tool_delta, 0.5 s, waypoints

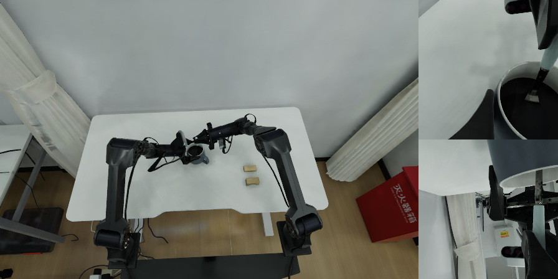R -70 929 567, -93 36 -11, 7 -12 -99, 11. L -83 998 554, 83 49 28, 33 -2 -94, 84. Camera 1079, -1 85 52, 100 1 0

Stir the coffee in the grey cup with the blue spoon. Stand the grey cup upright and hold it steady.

R507503506499502483489 L500500500500500500486
